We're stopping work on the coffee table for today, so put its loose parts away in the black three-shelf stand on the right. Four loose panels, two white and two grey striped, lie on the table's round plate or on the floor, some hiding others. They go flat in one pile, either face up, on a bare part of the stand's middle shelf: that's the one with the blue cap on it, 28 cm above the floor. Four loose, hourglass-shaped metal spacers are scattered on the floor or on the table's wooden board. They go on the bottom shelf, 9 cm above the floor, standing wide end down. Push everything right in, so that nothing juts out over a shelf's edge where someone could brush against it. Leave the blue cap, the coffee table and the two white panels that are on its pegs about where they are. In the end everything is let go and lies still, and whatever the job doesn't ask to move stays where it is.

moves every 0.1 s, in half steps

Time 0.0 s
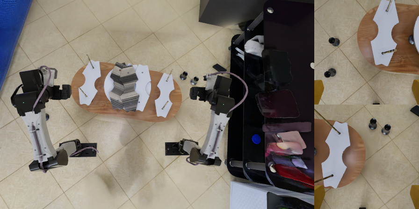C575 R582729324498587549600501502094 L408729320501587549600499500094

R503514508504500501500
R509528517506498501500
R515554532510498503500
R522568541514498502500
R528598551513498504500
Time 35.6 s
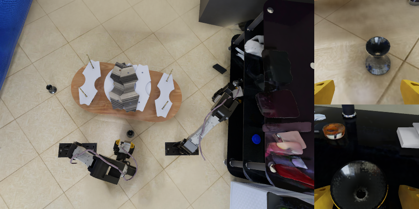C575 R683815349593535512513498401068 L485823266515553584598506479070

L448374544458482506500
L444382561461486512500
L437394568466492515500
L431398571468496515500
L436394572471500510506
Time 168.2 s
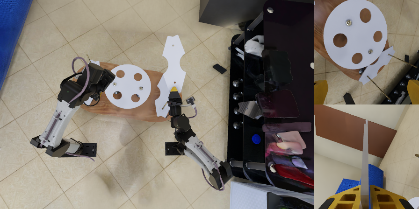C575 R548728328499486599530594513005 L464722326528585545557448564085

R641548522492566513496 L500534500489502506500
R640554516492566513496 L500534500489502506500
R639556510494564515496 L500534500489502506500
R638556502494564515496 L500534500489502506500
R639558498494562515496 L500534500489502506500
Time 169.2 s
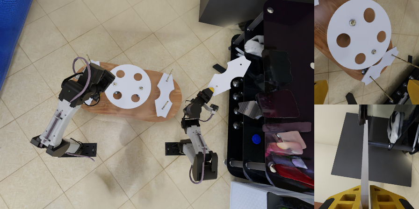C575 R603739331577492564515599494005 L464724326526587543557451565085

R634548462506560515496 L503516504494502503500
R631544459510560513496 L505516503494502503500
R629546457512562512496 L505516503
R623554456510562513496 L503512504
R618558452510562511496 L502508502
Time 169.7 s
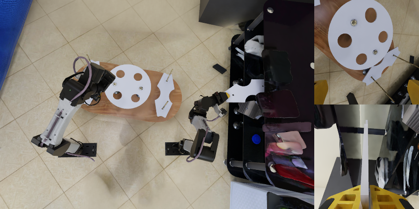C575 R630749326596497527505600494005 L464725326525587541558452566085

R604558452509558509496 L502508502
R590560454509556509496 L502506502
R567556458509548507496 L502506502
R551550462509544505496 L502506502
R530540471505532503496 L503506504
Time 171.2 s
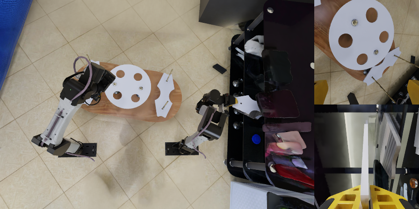C575 R647761321599500490499600498005 L464726326525588541558453566085

R504510485 L502504502
R504508485
R504508487
R504508487
R504508485
R504508485
R504510485
R504508485
R504508485
R508530483492502503496
R511552478488500504496
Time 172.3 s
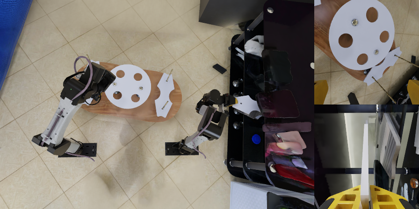C575 R647761321599500489500600500005 L464726326525588540559453566085

R531556477490502503496
R547554479490502503496
R556540482492500503496
R557526488492498503496
R548514495494496503496
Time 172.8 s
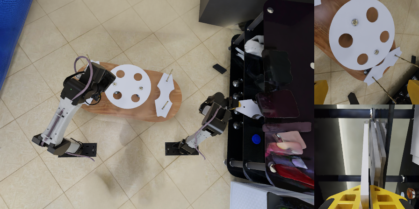C575 R656768317599500486499600498005 L464726326525588540559453566085

R540512496494494503496
R522512497496496503540
R510508499498498502540
R503512495496500503536
R503514493496500503513
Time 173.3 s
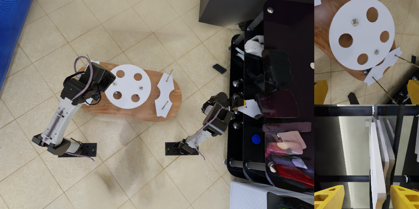C575 R659766318599500487500600499052 L464726326525588540559453566085

R501514494496500503506
R501514494
R501516494
R501516492
R501514494
R501516494
R501516494
R501516492
R501516494
R501516494
R501516494
R474508490496502503500
R447500485496504501500
R419500486496504501500
R402502482494506503500
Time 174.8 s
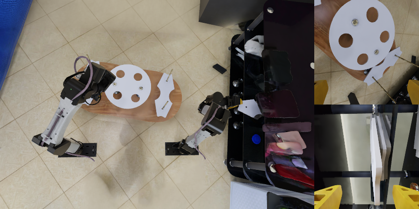C575 R651766320599499490501600500055 L464726326525588540559453566085

R427504482475502510500
R453508483456496515500
R483498480444494516500
R497490480438494517500
R500490484432490520507
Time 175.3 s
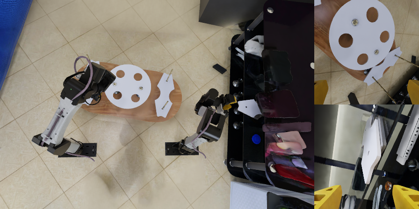C575 R644767320599508492490593465057 L464726326525588540559453566085

R499490492432486520507
R501488496434484520506
R505488495432484522500
R505490493430484522505
R505486495432484522500
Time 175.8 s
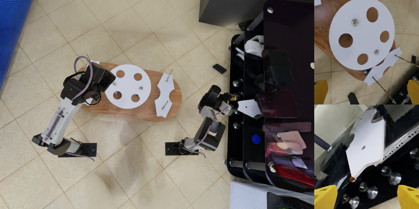C575 R643768319598521495482563425066 L464726326525588540559453566085

R505488495432484520506
R507488493430484520500
R511500492429484523507
R513510492430486522505
R520504497446488516509
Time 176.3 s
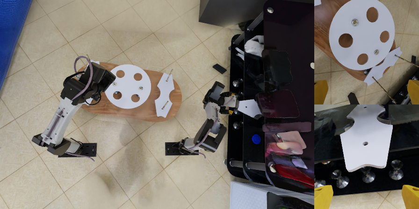C575 R644768319593535492486513402077 L464726326525588540559453566085

R524500499459492510507
R539502492475496506500
R551508489484498504500
R550514485488500504500
R543516488488498504500
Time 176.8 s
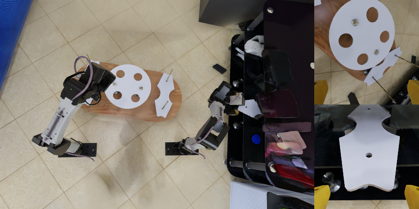C575 R652768319593536490488501401082 L464726326525588540559453566085

R525512492490498503500
R513510492492500503500
R507508493494500503500
R507508491
R505508491
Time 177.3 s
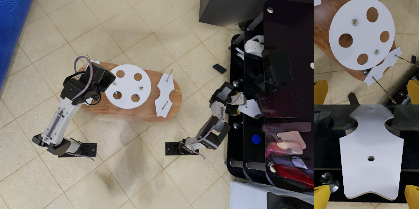C575 R654769319592537491490499400082 L464726326525588540559453566085

R504508489
R506506489
R504506489
R504506489
R506506489
R504506489
R504506489
R504506489
R520508487
R536508487500506500500
R548512485
R550516485
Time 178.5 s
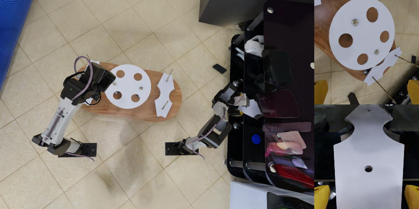C575 R658769318592537489488500401082 L464726326525588540559453566085

R543518488
R535522489494500503500
R525526492494500503500
R521532491493500505500
R521530491495500505500
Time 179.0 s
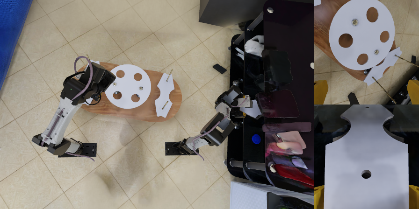C575 R666773317592537488487499401082 L464726326525588540559453566085

R525522492
R531520491
R537520491
R541520490
R543520490497498505500
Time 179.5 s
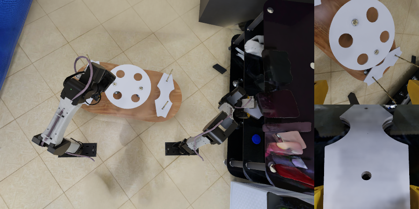C575 R673773316592536487486500401082 L464726326525588540559453566085

R537520491497496505500
R533518491495496507500
R526514498495496507500
R521508503497494507500
R510508503497494505500
